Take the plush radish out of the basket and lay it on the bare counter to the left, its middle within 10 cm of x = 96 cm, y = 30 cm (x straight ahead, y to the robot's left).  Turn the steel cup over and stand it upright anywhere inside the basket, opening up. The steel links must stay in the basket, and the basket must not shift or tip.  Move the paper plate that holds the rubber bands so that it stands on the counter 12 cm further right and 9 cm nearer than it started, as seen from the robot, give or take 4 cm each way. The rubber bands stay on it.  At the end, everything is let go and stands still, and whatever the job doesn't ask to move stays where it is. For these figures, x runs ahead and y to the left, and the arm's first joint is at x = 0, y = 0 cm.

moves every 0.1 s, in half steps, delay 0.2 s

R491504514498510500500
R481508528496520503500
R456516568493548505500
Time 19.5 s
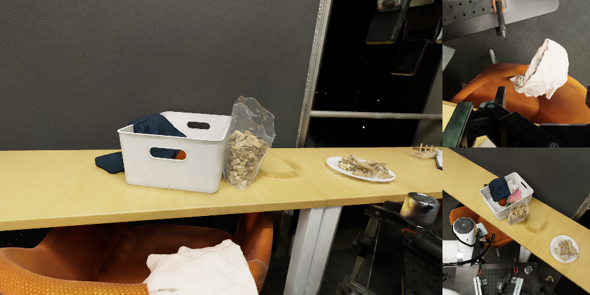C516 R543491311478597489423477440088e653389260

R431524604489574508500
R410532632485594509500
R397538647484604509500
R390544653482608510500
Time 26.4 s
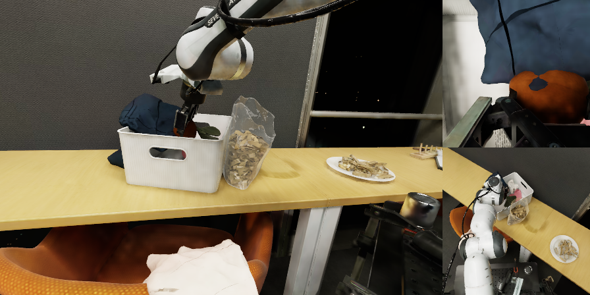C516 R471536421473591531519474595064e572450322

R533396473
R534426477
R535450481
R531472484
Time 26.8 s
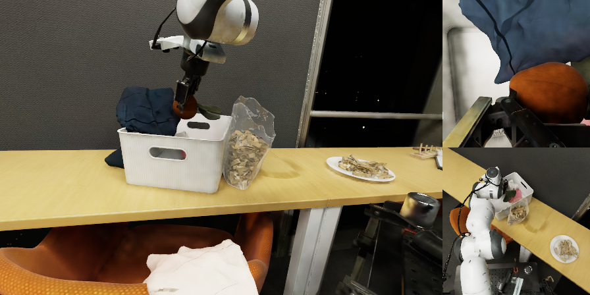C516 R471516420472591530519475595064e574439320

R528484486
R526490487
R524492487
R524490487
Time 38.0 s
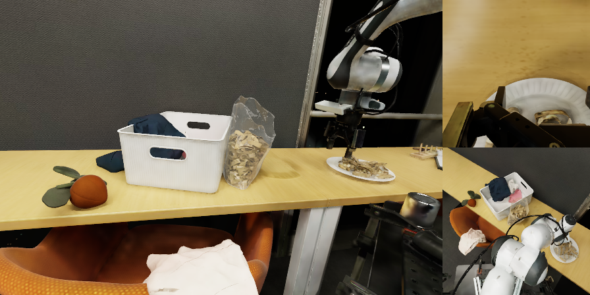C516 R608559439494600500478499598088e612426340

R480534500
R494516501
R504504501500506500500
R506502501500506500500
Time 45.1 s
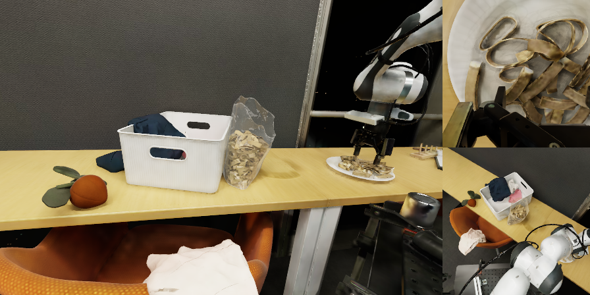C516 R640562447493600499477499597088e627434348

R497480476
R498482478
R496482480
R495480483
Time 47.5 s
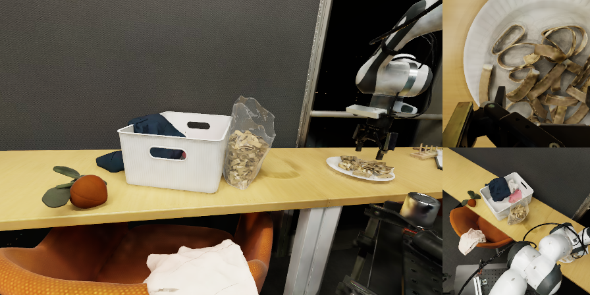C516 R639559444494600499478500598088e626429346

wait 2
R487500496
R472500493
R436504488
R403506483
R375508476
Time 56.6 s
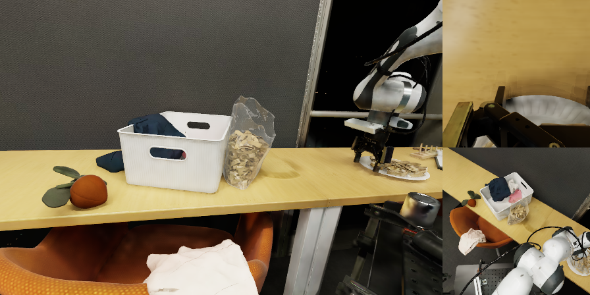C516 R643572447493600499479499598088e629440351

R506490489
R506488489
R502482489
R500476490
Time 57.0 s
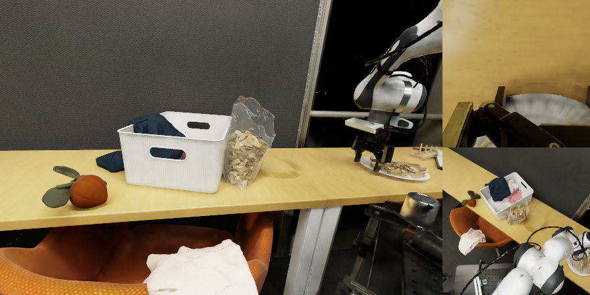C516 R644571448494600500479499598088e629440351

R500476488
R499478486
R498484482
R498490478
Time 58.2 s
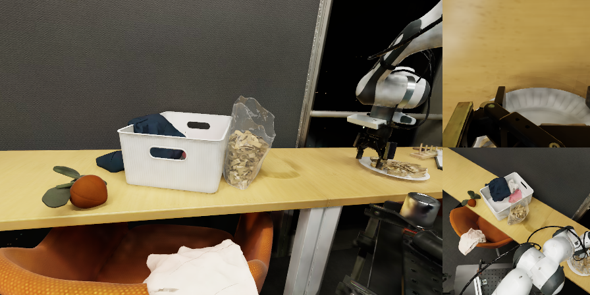C516 R644567446493600499480500598088e629437350

R500504502
R500504502
R501504504
R501504504
R501504504
R501504504
R501504504
R501504504
R499504504
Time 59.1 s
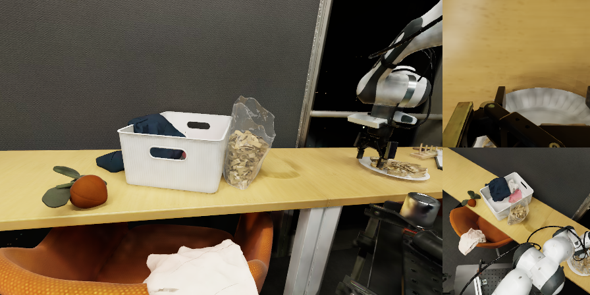C516 R644567446493600498479500598088e629436350

R499504504
R499504504
R499502504
R499502504
R499502504
R499502504
R493488497
R487472488
R470444461502500498500
R454418434
R432408385502500489500
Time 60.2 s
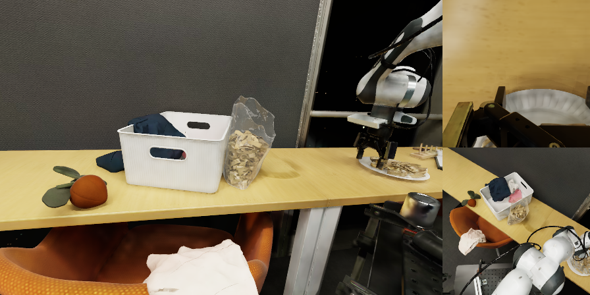C516 R643567446493600498479500598088e628435349

R420406347504502481500
R414414315505504476500
R408420296505506475500
R410422287505508476495
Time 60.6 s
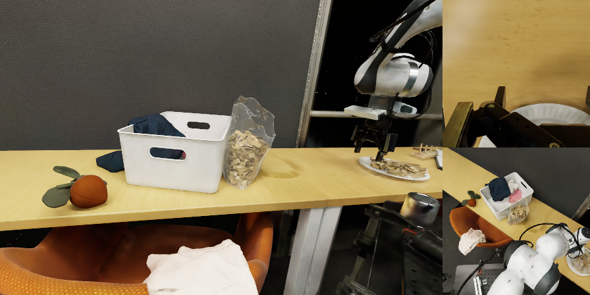C516 R634558436497600499476500597088e622423341

R417422288508508478495
R427428290509508476494
R434436291511508473500
R454458293515508464500
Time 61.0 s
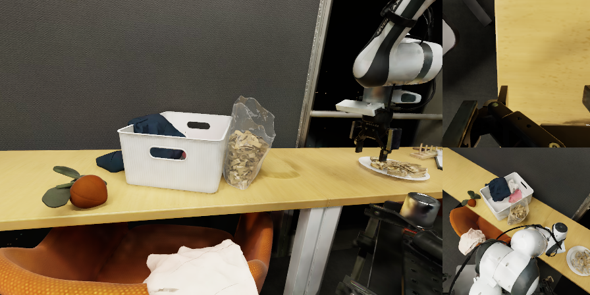C516 R619549411511599500476503597083e612407323

R472476340513508475500
R482494340514508469500
R503512342516508460500
R520524333518508447500
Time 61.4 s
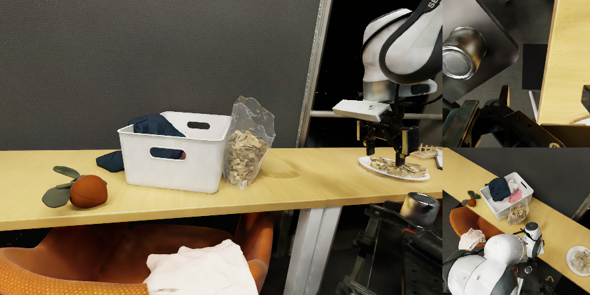C516 R612543387531595505477503597081e609396305

R521528361513506461500
R523526400509506476500
R525516450506506489500e478504480
R526504478505506495500e489502488
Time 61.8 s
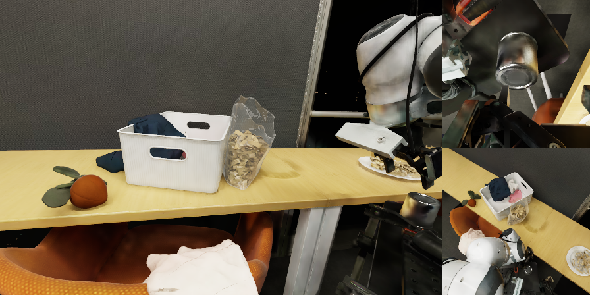C516 R613547364553584511477502597081e605395296

R519498492504506499500
R509498492504506501500
R504500489503504504500
R502502487
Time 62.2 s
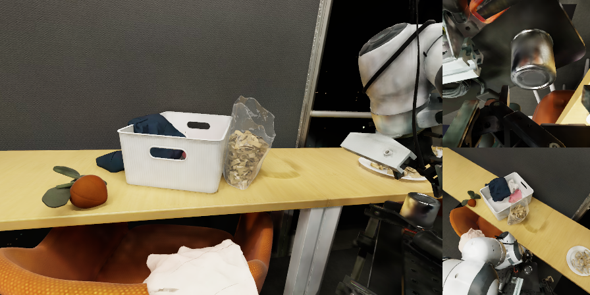C516 R616548363556582511479501598081e602396295

R500502488
R498502490
R496502493
R495502497
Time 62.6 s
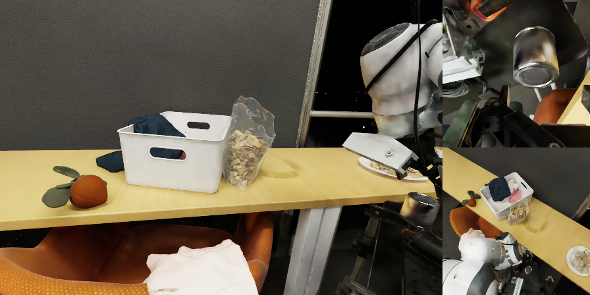C516 R616548362556582511480501598081e602396294

hold
hold
hold
hold
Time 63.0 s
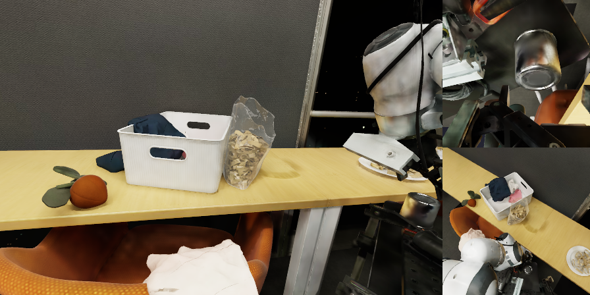C516 R616548361555583511480500598081e602395294

hold
hold
hold
hold
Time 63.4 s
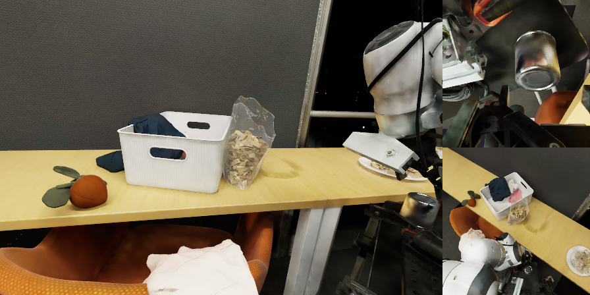C516 R615548361554583511480500598081e603395294

R503506495500506498500
R502514491500512498500
R504524491500512498500
R507532493500510498500
R510540498499506496500
R513546502
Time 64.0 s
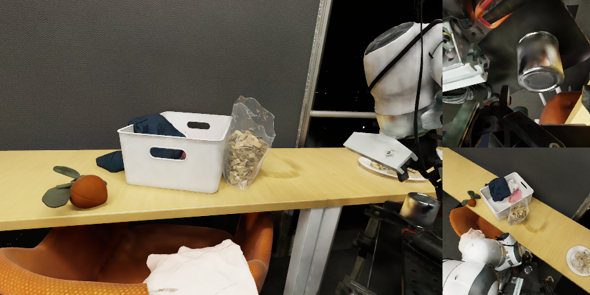C516 R616549360554584509484500599081e602396295

R515550503
R517554505
R516550507
R514546507
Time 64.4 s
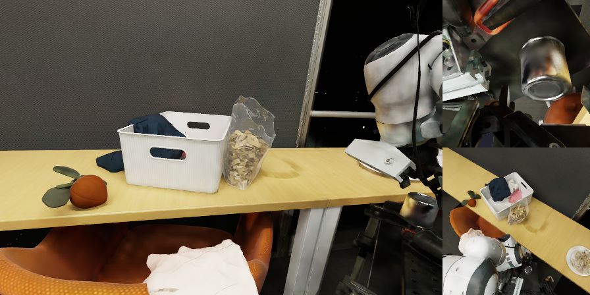C516 R618554359554584508486500599081e598399297

R510538508
R506530509
R500522510
R498514511
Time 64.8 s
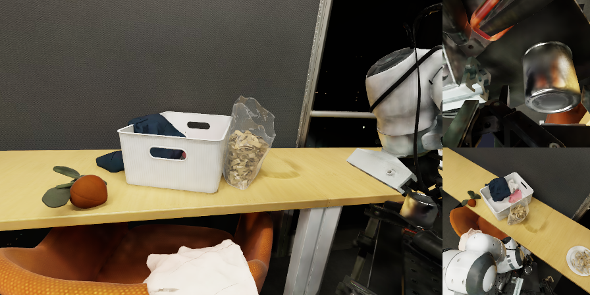C516 R620558359554584508486500599081e594402299

R494510509500498498488
R493506507500500498488
R493504505500500498474
R491502506500500498483
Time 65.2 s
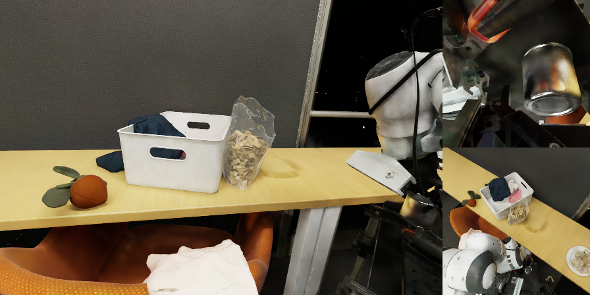C516 R620559360554583508486500599074e593402299

R491500504500500498460
R489498504500500498460
R491486504499500496460
R493474504499500496460
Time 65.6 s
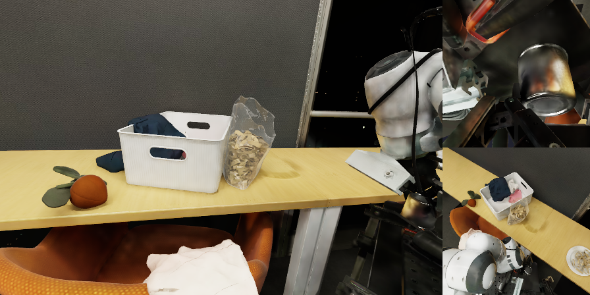C516 R619558360554584508486499599059e593402299

R492448510499500496460
R493426514
R484416522
R475416527
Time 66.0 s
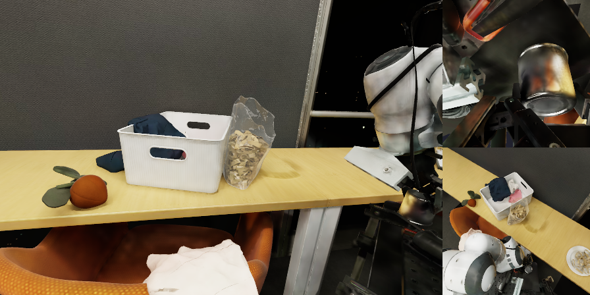C516 R619554362555583509486498599059e596400297

R475430526
R480446520495498497490
R490464512495496495490
R497478507495496495490
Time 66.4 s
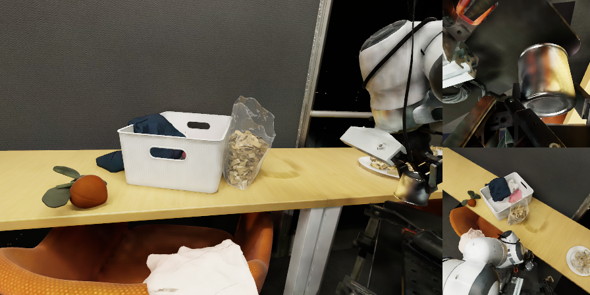C516 R615545365553584509487497599059e604395295

R501486504495496493490
R500488502496496493490
R500488502496496493490
R500488502496496493490
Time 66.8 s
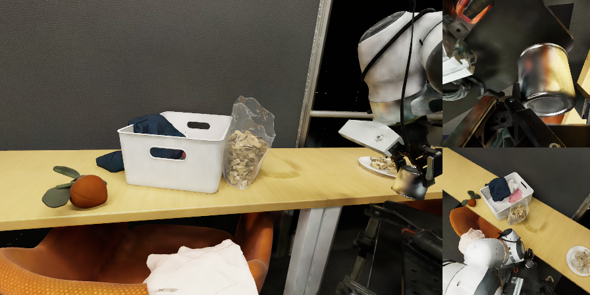C516 R615544366553584509487498599059e606394295

R499490504497496495490
R499492504
R501496504
hold
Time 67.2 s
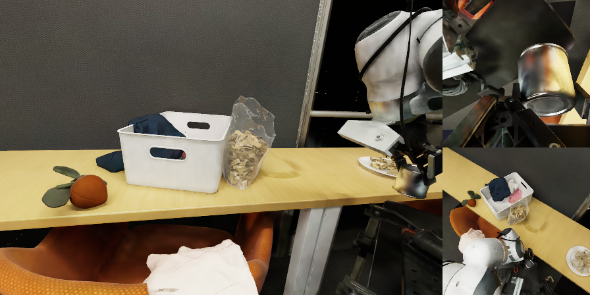C516 R615543366555583508486499599059e606394294

hold
hold
hold
hold
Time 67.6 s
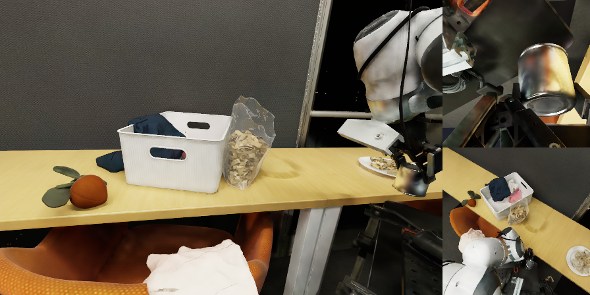C516 R615542366555583508485500599058e606394294

R484500509501490496490
R469498520505478493490
R433494552511448482490
R402492579517422472490
R378496596517408472490
R367504602513402475490
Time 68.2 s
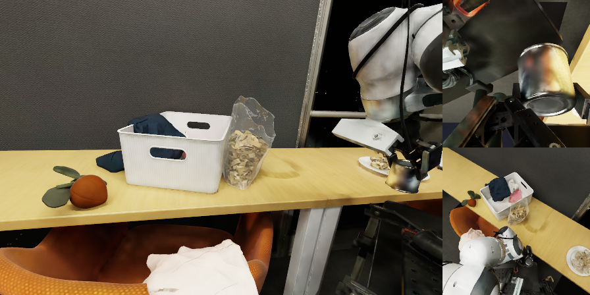C516 R610540370556581518471499596058e604394293

R380520593497416495490
R398530584480430510490
R424538568461452528490
R442538557447468539490
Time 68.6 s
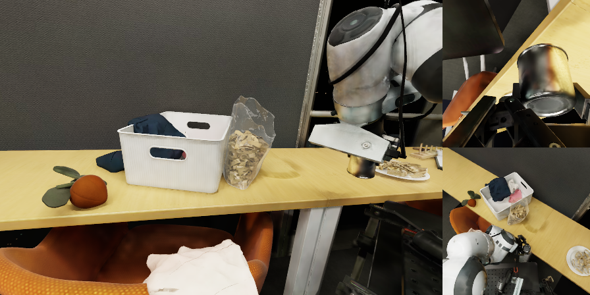C516 R589539383547576546430500571058e596398292

R454538544438480547490
R455532531438488549490
R457520521453490542490
R453520520450492547490
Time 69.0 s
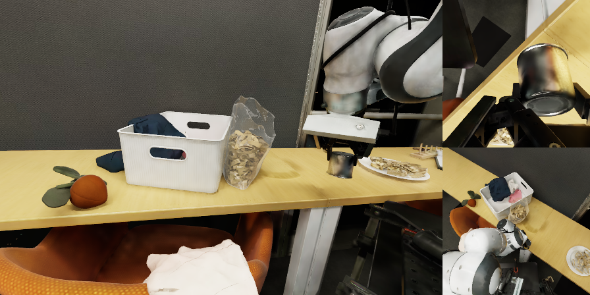C516 R584544390531591529422506562058e599400301

R452526514442492548490
R444536513424492556490
R440544528415492562490
R438554539411494567490
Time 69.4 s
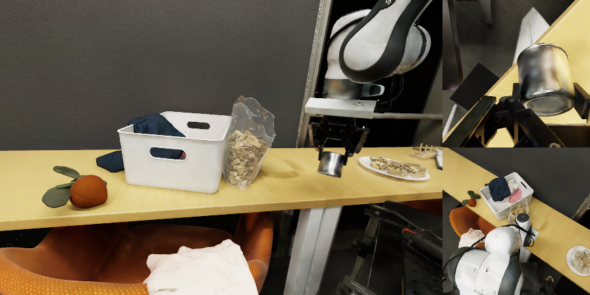C516 R578546392505600498418505557058e609403316

R434566546409494567490
R432576546413496564490
R430580547416496562490
R437584543431498551490
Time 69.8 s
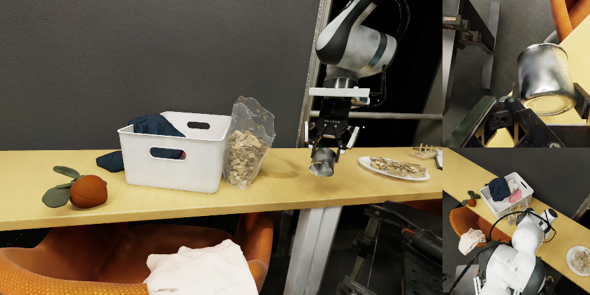C516 R574547394480589460415504552058e616414331

R444582548445500542490
R455574552469504527490
R466566544483504516490
R475558527491506508490
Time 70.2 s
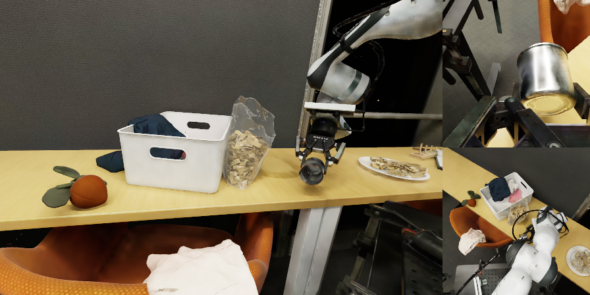C516 R568557397462561430413501548058e621443350

R480550514493506504490
R485540507494506501490
R490534502494506501490
R492528500494506499490
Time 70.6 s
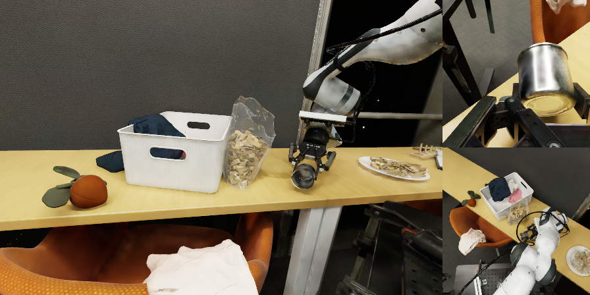C516 R565562401460559429412498548058e621455354

R493524497494506499490
R493522495494506499530
R495522495494506499530
R495522493494506499530
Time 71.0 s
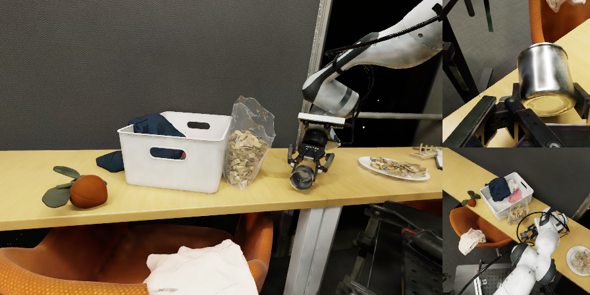C516 R565563401460559430412498548058e621458354

R495520495494506499522
R496508499500506490514
R498492502507504482505
R500466508523500463500
